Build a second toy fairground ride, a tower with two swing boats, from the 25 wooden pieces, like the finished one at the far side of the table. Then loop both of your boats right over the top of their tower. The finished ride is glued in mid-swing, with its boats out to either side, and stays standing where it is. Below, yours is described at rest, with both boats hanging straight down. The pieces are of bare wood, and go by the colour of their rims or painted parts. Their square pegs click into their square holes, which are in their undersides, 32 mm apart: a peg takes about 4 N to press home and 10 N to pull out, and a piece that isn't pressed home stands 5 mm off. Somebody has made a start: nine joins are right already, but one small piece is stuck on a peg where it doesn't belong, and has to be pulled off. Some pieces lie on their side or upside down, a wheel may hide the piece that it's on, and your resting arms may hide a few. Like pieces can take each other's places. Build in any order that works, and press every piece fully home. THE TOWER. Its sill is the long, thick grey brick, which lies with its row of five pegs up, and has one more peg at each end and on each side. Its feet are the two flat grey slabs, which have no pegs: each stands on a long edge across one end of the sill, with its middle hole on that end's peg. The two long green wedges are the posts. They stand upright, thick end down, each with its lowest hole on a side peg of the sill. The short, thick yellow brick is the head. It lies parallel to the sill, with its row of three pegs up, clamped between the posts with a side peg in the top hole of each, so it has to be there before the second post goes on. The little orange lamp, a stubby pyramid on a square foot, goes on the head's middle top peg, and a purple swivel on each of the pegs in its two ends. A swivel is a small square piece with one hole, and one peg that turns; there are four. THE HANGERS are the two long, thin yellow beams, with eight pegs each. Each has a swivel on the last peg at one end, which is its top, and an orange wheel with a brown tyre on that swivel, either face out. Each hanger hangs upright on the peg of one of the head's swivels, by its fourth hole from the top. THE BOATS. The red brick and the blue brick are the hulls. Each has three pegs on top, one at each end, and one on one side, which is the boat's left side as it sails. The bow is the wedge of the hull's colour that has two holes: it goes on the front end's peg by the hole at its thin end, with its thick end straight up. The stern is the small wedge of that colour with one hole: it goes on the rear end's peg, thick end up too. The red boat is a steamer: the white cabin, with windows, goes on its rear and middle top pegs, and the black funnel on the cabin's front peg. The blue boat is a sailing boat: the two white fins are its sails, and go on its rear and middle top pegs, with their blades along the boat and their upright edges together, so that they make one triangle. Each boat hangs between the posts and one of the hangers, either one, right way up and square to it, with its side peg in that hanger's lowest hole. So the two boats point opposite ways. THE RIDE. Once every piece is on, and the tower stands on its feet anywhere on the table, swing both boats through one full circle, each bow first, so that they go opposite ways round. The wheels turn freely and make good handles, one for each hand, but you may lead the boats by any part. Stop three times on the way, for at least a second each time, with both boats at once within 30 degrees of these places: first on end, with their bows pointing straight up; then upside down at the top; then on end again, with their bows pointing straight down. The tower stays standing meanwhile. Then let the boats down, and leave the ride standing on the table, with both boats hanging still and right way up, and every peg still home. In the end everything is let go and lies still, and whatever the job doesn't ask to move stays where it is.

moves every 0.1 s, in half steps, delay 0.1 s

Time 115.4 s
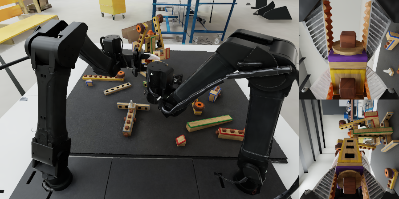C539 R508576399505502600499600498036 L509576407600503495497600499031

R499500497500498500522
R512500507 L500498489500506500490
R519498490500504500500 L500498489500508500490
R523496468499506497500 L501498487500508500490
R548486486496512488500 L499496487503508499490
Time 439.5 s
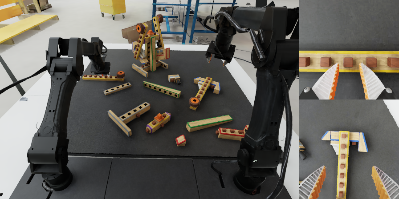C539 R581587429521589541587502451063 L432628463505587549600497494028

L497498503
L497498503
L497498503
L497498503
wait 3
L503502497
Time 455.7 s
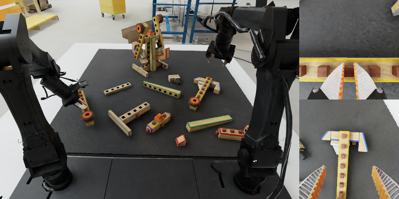C539 R581587429521589541587502451063 L425624391545587521546497411013

hold
hold
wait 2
L500510500
L500520500
L499524502
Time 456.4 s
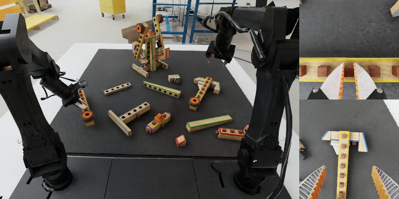C539 R581587429521589541587502451063 L425624390545586521546498411013

L499522502
L499524502
L500530500
L501536496
L501534496494502498490
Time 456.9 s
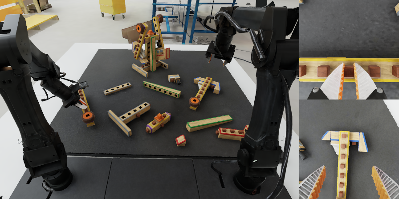C539 R581587429521589541587502451063 L425625391545586524546501411013

L502534494493500497490
L502534494493500497490
L502530494494500498490
L501528492493500497490
L501526492493500497490
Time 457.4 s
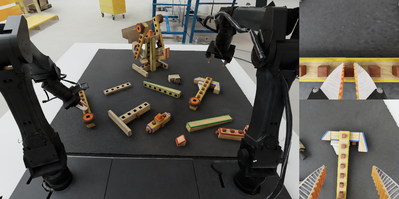C539 R581587429521589541587502451063 L424627391545586524545501411013

L503524493493500497490
L502524494493500497490
L503524493493500497490
L503524493493500497490
L503524493492500499490
L503524493492500499490
L503524493493500497490
L503524493493500497490
L503524493492500499490
L503524493492500499490
L503524493492500499490
L503524493492500499490
L503524493492500499490
L503520493493500497490
L502512494
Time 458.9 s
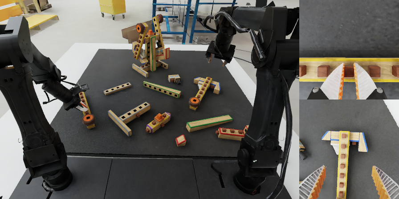C539 R581587429521589541587502451063 L424629391545586523545500411013

L501506498
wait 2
L500504500
L500506500
L500506500
hold
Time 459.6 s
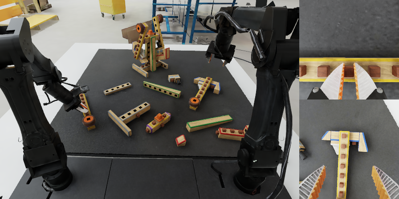C539 R581587429521589541587502451063 L425631390546586521545498411013

hold
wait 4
R486518520504494500527 L500502500500500500533
R472536540511486498527 L500502500499500502533
R461554556516480498515 L500500500499500502524
R452568563519476496500
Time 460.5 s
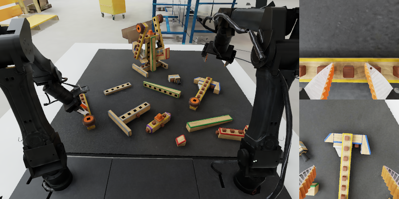C539 R579589431521587544588503453089 L425631391546586522545498411041

R450570569521474495500
R450566569521474495500
R446562569526472495500 L493484495
R444560566527470496500 L486468492
R448556557526472495500 L483460489
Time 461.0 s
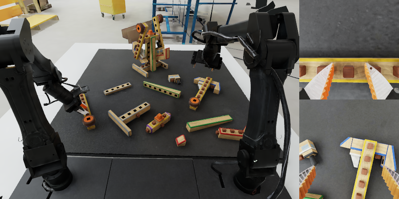C539 R569601440515582556595505468090 L425631391546586522545498411041

R445552554527474496500 L478432485500494504500
R445548549529474496500 L475404482502488507500
R444546545529474496500 L476388484505486510500
R442546540530472494500 L480384479506478513500
R439546536532472495500 L487390473503470514500
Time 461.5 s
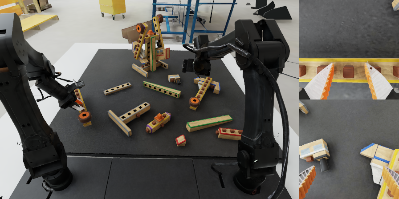C539 R559612447507573568599506484090 L422621389543586526548502413041

R443540532530474494500 L490402470501468513500
R438538528532472495500 L494436472496476509500
R439532524534474494500 L498472471490484503500
R443528519532474495500 L499494474487488501500
R455524523527480496500 L500496478491492501500
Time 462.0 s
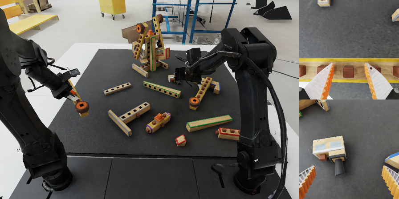C539 R548621449498563578600503500090 L420607388534587535558510419041

R465518529522484498500 L498494482493494502500
R476514529520488499500 L500494483495494502500
R479514526516490498500 L499492485495494502500
R478510524515492499500 L499492485495496502500
R478506524513492499500 L499490487495496502500
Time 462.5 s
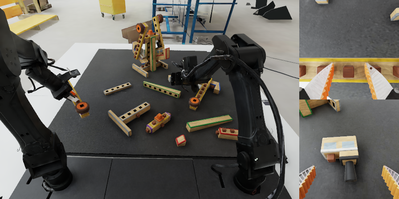C539 R544626451493556583600501508090 L420608387534587534559508420041

R477502526513492501500 L499490487495496502500
R478502528513492501500 L499490487495496502500
R481500527513494501500 L499490487497496503500
R483498521511494500500 L499490487497496503500
R486494518508496501500 L498490489
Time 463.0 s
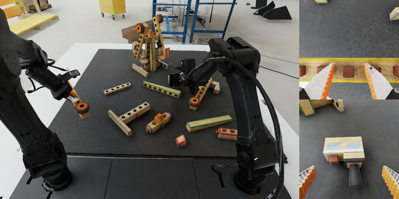C539 R542628453491553584599500510090 L420608386534588534560507420041

R487492517508496501500 L499488491
R489492517508496501500 L499488491
R490494515508496501500 L499488491
R490496515508496501500 L499488491
R490496515508496501500 L499488491
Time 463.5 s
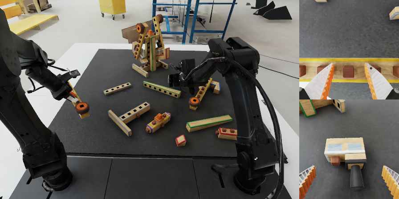C539 R541628453491553584599500511090 L420608386534588533560507420041

R491496513506498500500 L498488493
R491498513506498500500 L500492496
R491498513506498500500
R491498513506498500500
R491498513506498500500
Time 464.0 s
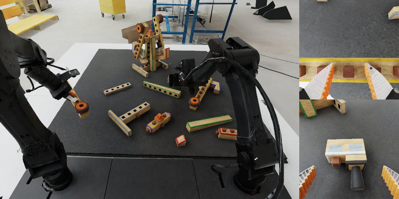C539 R541627453490552585599500511090 L420607385533588533561507421041

R491498513506498500500
R494498510
R497498507
R500496506
R500496504
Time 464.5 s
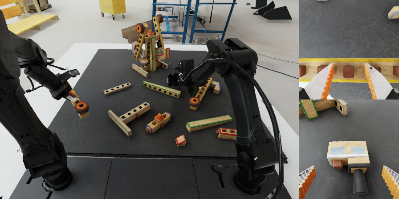C539 R540627454490551586599500512090 L420607385533588533561507421041

hold
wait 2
R496504516502498501500
R494510528501496503500
R493516536
R495520530
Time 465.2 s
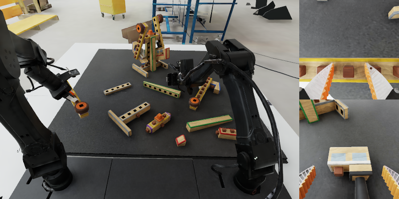C539 R539627458489549587599500513090 L420607385533588533561507421041

R500522523
R501522513
R503522508494498500500
R504524506492498499500
R505526508492500499500
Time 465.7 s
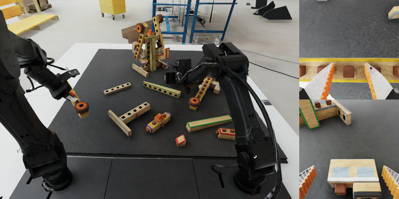C539 R537628463487546588599501514090 L420607385533588533561507421041

R504528506492500499500
R506528502490500498500
R508528501490500498500
R507522498490500498500
R508520495490500498500
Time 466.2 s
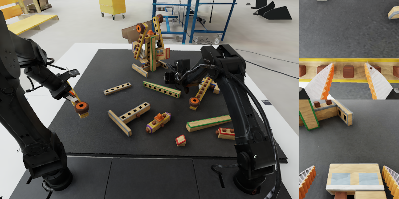C539 R536630466486546588599501515090 L420607385533588533561507421041

R507520492490500498500
R509520493490500498500
R509518493492500499500
R509518493492500499500
R507518494492500499500
R507518492492500499500
R507518492492500499500
R509518493492500499500
R509518493492500499500
R509518493492500499500
R507518492492500499500
R507518492493500497500
R508518495493500497500
R507516494493500497500
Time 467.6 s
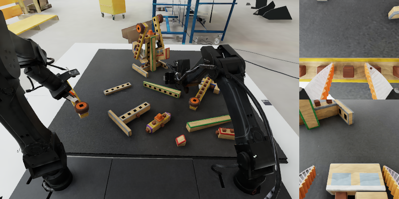C539 R536630466486546588599501515090 L420607385533588533561507421041

R508516495492502499500
R508516495494502500500
R508514495494502500500
R508512497494502500500
R508514497494502500500
R508514497494502500500
R508512497494502500500
R508512497494502500500
R508512497
R508512497
R508512497
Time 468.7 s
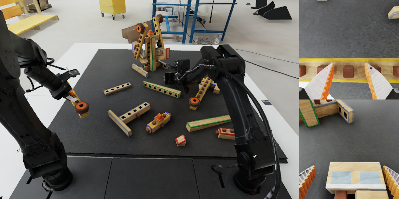C539 R536631465486547587599500515090 L420607385533588533561507421041

R508510497
R508508497
R507506498
R506504500
R506504500
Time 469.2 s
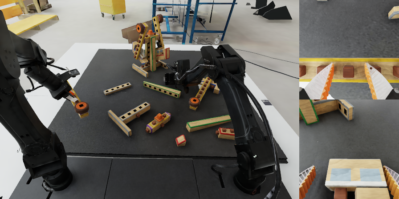C539 R536632465486549586599500515090 L420607385533588533561507421041

R506504500
R506502500
R506502500
R506502500
R506500500
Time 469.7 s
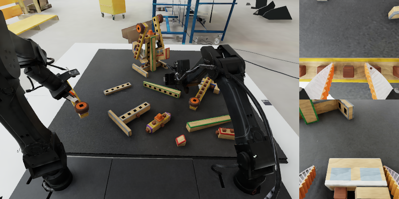C539 R536632465487549586599500515090 L420607385533588533561507421041

R506502500
R506502500
R504502500
hold
R504500500500500500462
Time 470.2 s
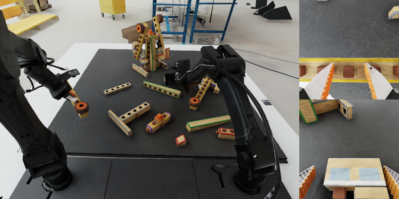C539 R536632465487549586599500515090 L420607385533588533561507421041

R504500500500500500462
R503502499500500500479
R501502498500500500490
R501502498500500500490
R501502498500500500490
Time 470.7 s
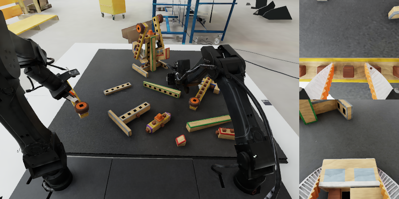C539 R537632465487549586599500515063 L420607385533588533561507421041

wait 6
R500478500
R499454502
R507422498496500499490
R512388496492502499490
R534352485484504496490
R526358493492504499490
R537344487490504498490
R547352467482506497490
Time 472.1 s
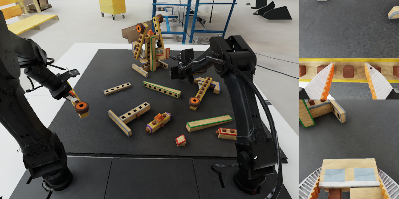C539 R541621463490558581599499513063 L420607385533588533561507421041

R557354441472506496490
R542376452480504497490
R542376441482504497490
R543386422475504497490
R546396408472504496490
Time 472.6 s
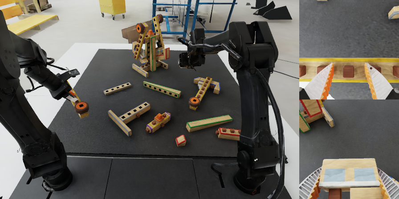C539 R551603455495569572600499508063 L420607385533588533561507421041

R547388411475504497490
R542392413479504498490
R527418431485502499490
R524434426484500498490
R528442416479502498490
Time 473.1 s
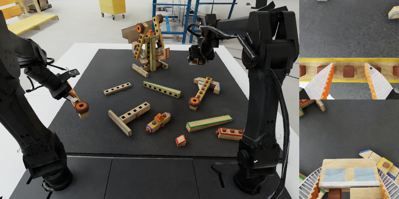C539 R560592443500580560600498504063 L420607385533588533561507421041

R534436406477502498490
R527434425485502499490
R525440419483502500490
R525450413481502499490
R530456400475502499490
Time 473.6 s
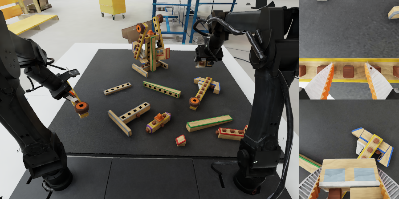C539 R566590430502588547600497501063 L420607385533588533561507421041

R523456419483502500490
R521468412478502500490
R520482405472502500490
R524492393468502500490
R525504385463504501490
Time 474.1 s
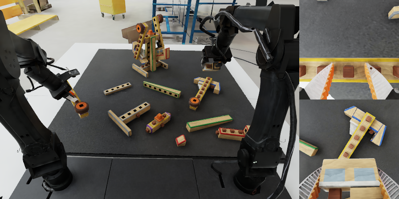C539 R571589419504593535600497498063 L420607385533588533561507421041

R523512380461504502490
R518510387463502503490
R515514388461502502490
R515518388461502502490
R511516393463502503490
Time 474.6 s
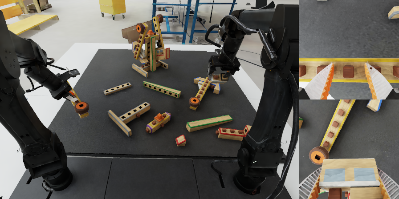C539 R576596404505599514600496494063 L420607385533588533561507421041

R510518390460504504490
R509518392460504504490
R508518396462502505490
R506518391457504505490
R503518386455504506490
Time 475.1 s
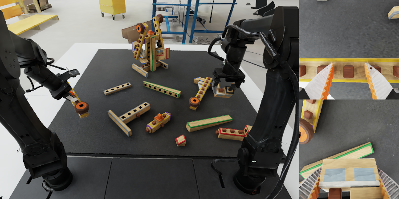C539 R580605390503600493599496490063 L420607385533588533561507421041

R501516391457504507490
R500516384452504507490
R499512386452504507490
R497510385451504509490
R495502408460502508490
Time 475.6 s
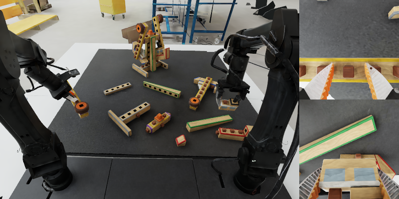C539 R582611377501597475599496487063 L420607385533588533561507421041

R493504418465500508490
R489506427467500507490
R489508427467500507490
R492508433470500506490
R493502440474500507490
